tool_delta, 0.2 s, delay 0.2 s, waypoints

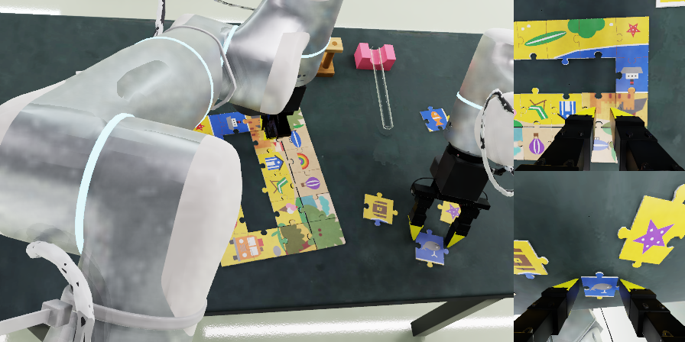R 451 834 361, -8 87 -49, 99 0 -16, 58. L 144 819 556, 0 100 -1, -22 1 98, 17. Camera 850, 13 86 49, 99 -15 0

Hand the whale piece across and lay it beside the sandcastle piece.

R500500501500500500501 L498502486498499499499
